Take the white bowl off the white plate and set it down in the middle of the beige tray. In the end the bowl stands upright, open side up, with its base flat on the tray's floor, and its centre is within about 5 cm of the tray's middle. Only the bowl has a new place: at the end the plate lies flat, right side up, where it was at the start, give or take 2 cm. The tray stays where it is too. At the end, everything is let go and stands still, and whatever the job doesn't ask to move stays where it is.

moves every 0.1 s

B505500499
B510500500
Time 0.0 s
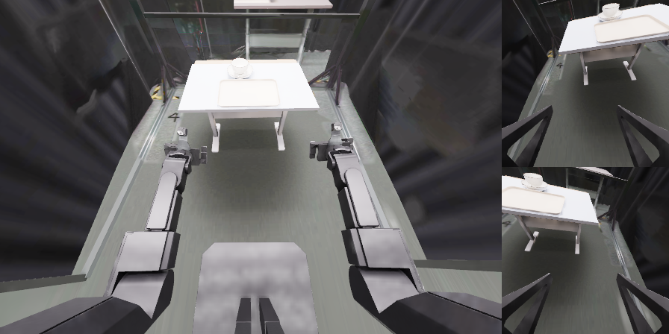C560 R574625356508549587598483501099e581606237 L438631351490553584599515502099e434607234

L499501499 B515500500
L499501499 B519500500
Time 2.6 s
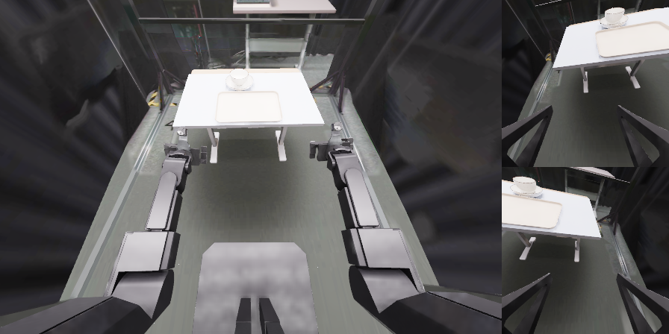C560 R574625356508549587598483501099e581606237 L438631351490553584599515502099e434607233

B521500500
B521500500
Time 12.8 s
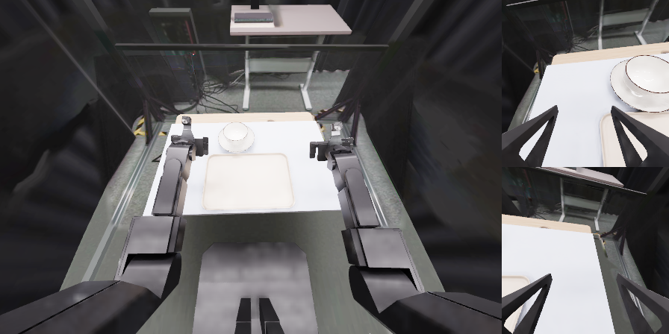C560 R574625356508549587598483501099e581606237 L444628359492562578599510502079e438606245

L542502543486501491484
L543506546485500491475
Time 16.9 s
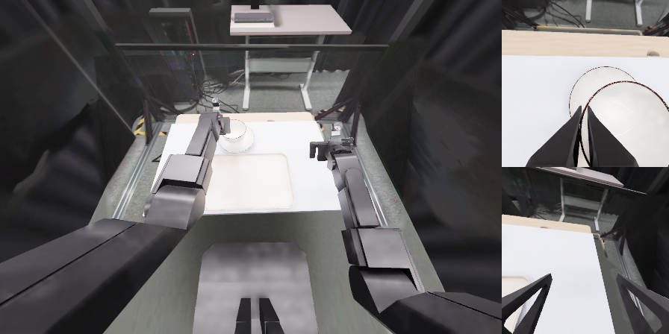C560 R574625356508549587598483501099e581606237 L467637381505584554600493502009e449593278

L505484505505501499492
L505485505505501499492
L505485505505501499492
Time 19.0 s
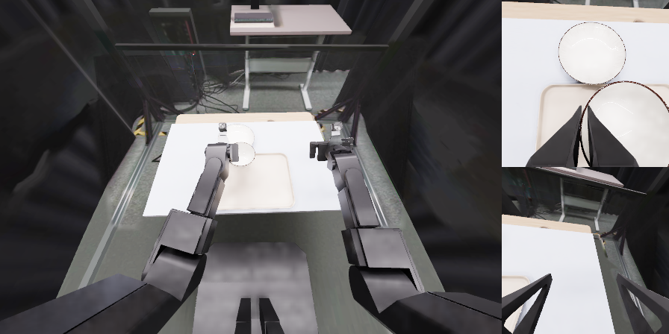C560 R574625356508549587598483501099e581606237 L477636347502583556600495503009e450607247

L520508456e501507463
L518514465e498504472
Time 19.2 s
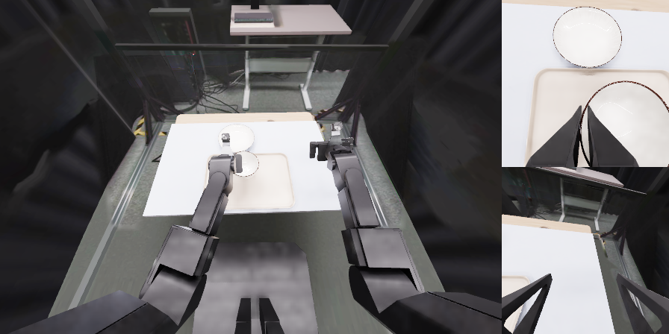C560 R574625356508549587598483501099e581606237 L482639336504583556600494503009e451609237

L511518479
L502520489
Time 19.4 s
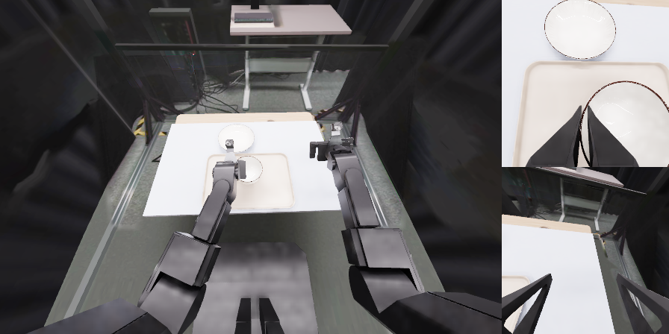C560 R574625356508549587598483501099e581606237 L484641333505581558600493502009e451609234

L499520494
L499524493496500501492
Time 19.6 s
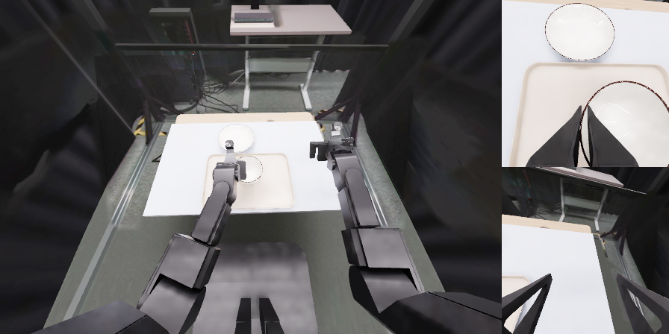C560 R574625356508549587598483501099e581606237 L484642333505580560600492502009e451609234

L498526492495500501492e492499503
L498524492495500501492e490499504
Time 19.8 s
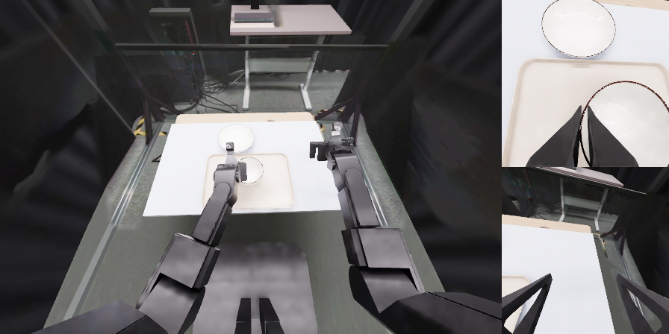C560 R574625356508549587598483501099e581606237 L485644332506580559600491502009e450609234

L495519494496502503492
L494515497496500503492
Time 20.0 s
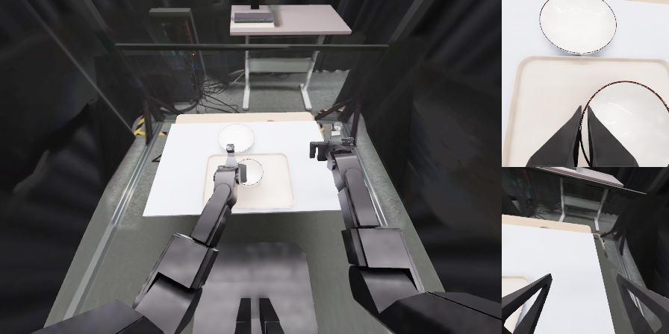C560 R574625356508549587598483501099e581606237 L485645332506581559600492501009e449609234

L495514497496500502492
L497514497496500502492
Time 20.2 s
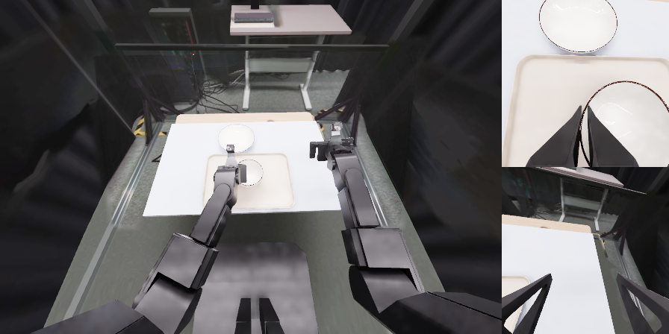C560 R574625356508549587598483501099e581606237 L485646331506581558600492502009e449609234

L496512498497500502492
L497509499
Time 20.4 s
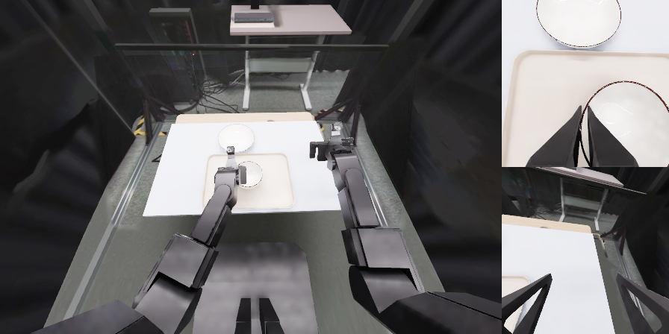C560 R574625356508549587598483501099e581606237 L485648331505582556600493502008e449609234

L497503501
L497503501
L497502501
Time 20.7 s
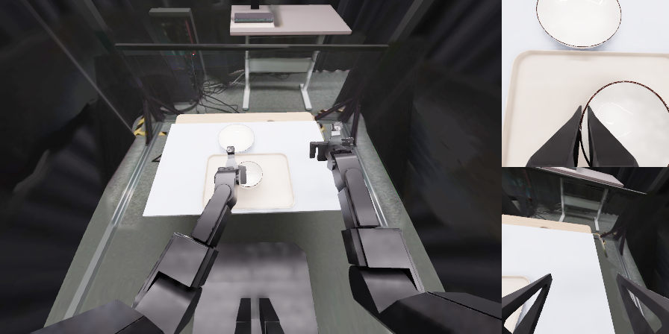C560 R574625356508549587598483501099e581606237 L484648331505582556600493502008e449609234

L498503500
L498503499
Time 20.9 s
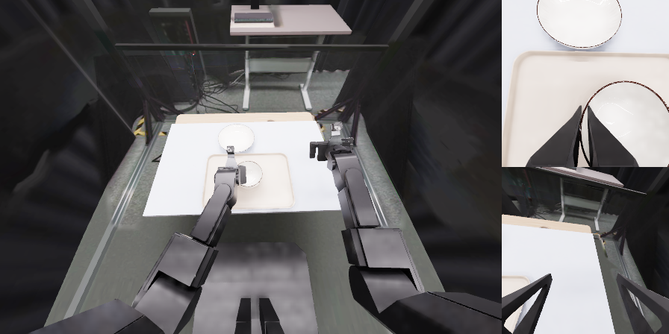C560 R574625356508549587598483501099e581606237 L484648331505582556600493502008e449609234

L499503499
L499502499
L499502498
L499502498
L499502498
L499502498
L499502498499500500522
L499502498499500500522
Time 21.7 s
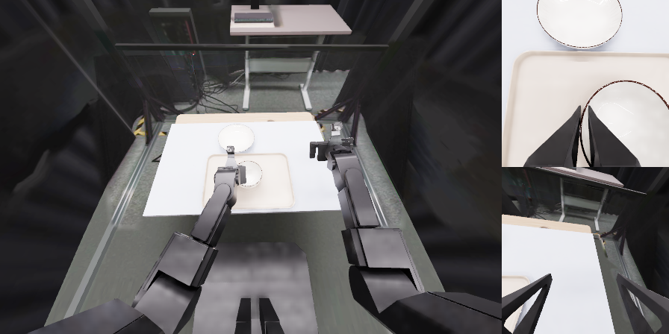C560 R574625356508549587598483501099e581606237 L484648331504583556600494501018e449609235

L499501499500500500519
L503497500
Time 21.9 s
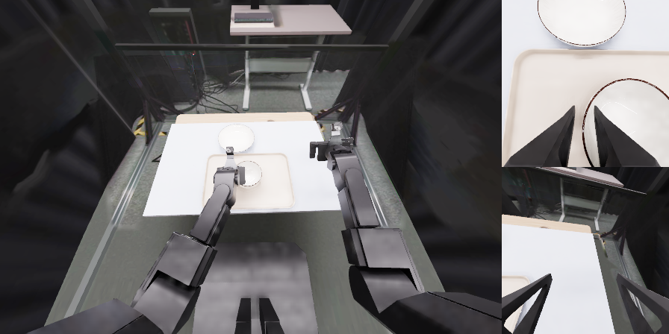C560 R574625356508549587598483501099e581606237 L483649331504583556600494502029e448609235

L503497501
L503496501
L503496501
L502490501
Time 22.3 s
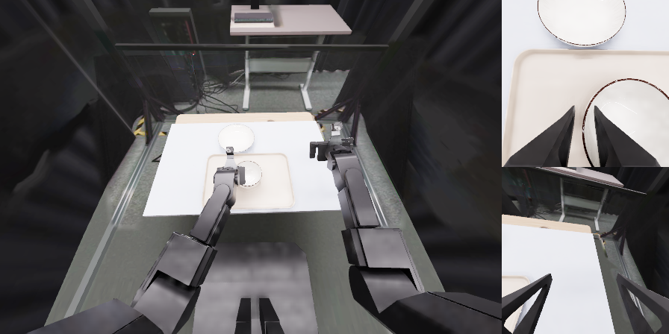C560 R574625356508549587598483501099e581606237 L483649331504583555600494502029e448609235

L502484502
L501472503
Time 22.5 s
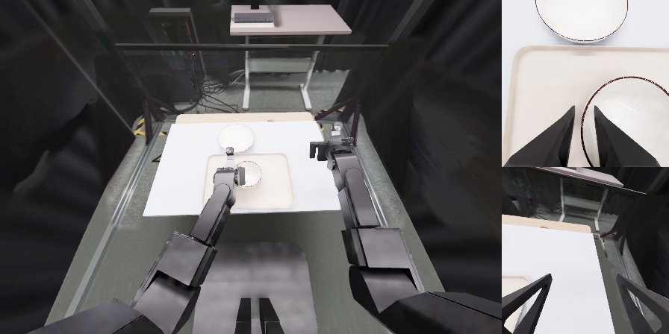C560 R574625356508549587598483501099e581606237 L483649330504584553600494502029e448609235

L500459505504500499500
L495449501505500499510
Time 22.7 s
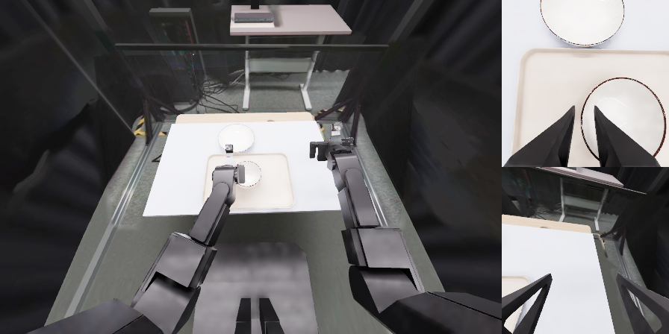C560 R574625356508549587598483501099e581606237 L483644329504585552600494502031e448609235

L488444497506500499510
L477449489506500499526e473497489
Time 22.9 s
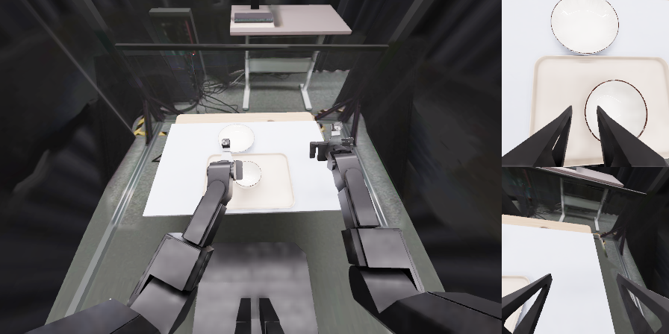C560 R574625356508549587598483501099e581606237 L480635328504585553600494502042e445609234

L470459478505500499521e467496479
L470472472504501500526
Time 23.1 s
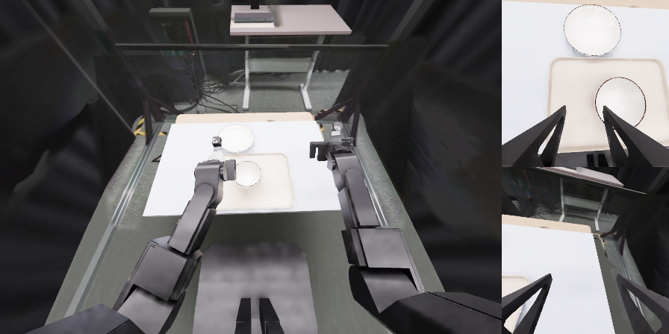C560 R574625356508549587598483501099e581606237 L474630324504584554600494502060e439608231

L475476473503501499516
L480478482503500499516
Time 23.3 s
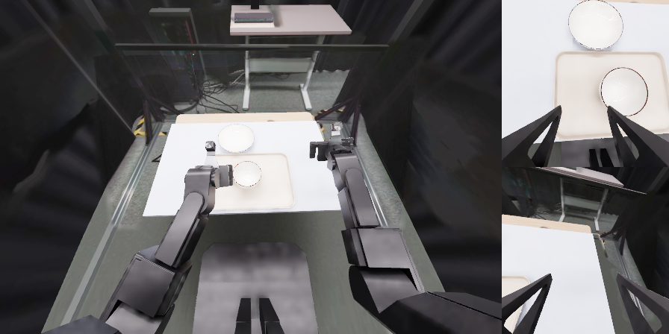C560 R574625356508549587598483501099e581606237 L471628319505584554600494501073e435607226

L480479488504499500509
L489484493503499499505
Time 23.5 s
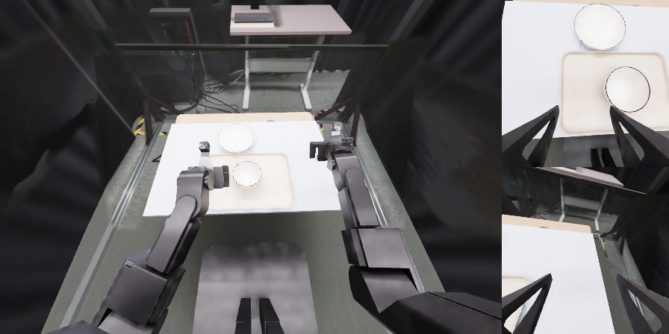C560 R574625356508549587598483501099e581606237 L468626317504584554600494501079e433607224

L495488496503500499500
L498490499503500499500
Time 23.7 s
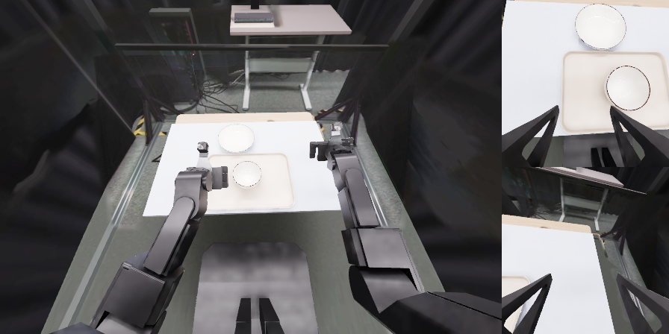C560 R574625356508549587598483501099e581606237 L467626316504584554600494501079e432606223

L498491498
L498491498
L498491498
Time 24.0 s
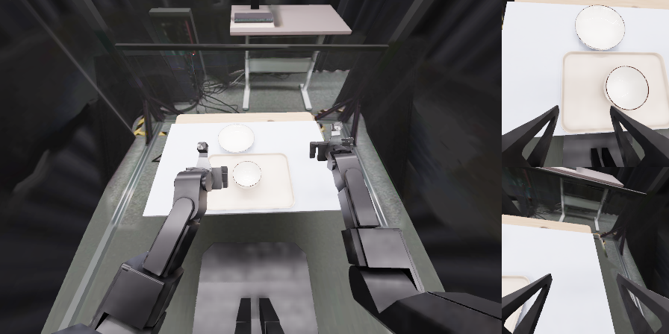C560 R574625356508549587598483501099e581606237 L467625316504584555600494501079e432606223

L498493499
L498496500
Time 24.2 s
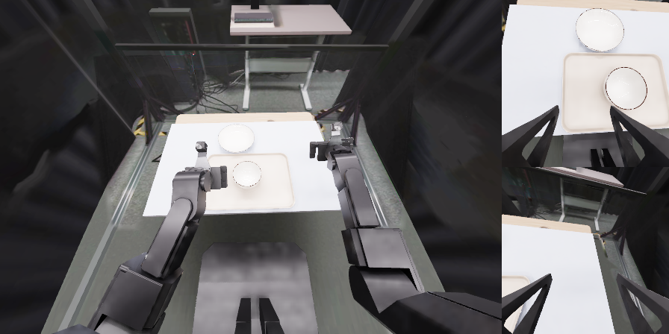C560 R574625356508549587598483501099e581606237 L467624316505583556600494501079e432606223

L499498500
hold
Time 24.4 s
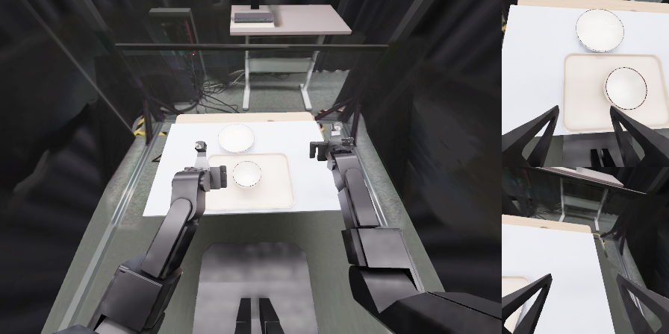C560 R574625356508549587598483501099e581606237 L467624316505583556600493502079e432606222

hold
hold
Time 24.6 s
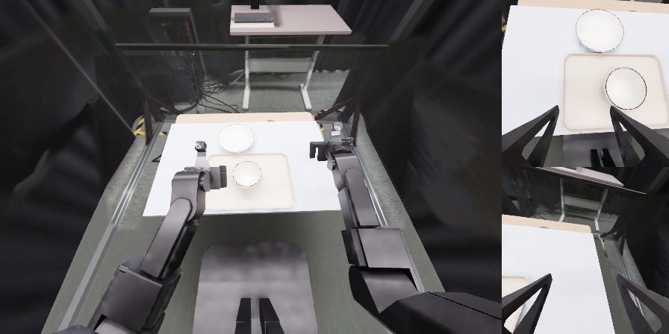C560 R574625356508549587598483501099e581606237 L467623316505583556600493501079e432606222

hold
hold
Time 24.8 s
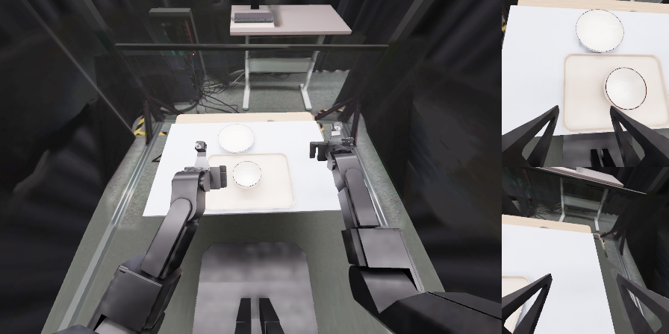C560 R574625356508549587598483501099e581606237 L467623316505583556600493501079e432606222

hold
hold
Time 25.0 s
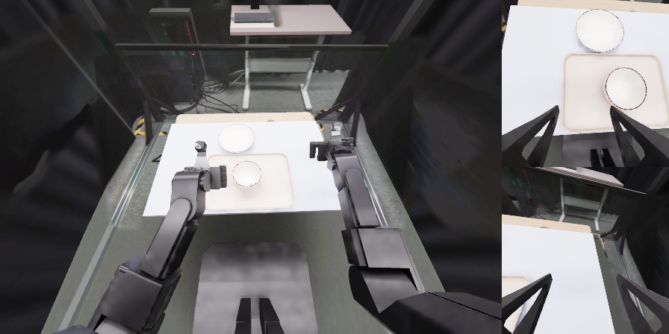C560 R574625356508549587598483501099e581606237 L467623316505583556600493501079e432606222

hold
hold
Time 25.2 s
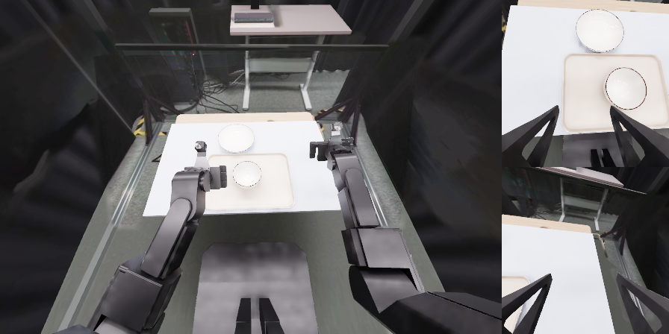C560 R574625356508549587598483501099e581606237 L467623316505583556600493501079e432606222

hold
hold
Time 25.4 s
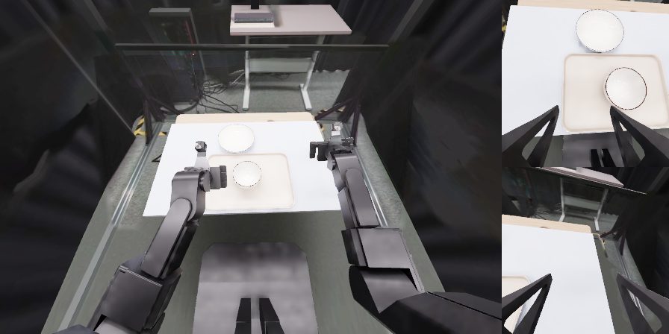C560 R574625356508549587598483501099e581606237 L467623316505583556600493501079e432606222

done
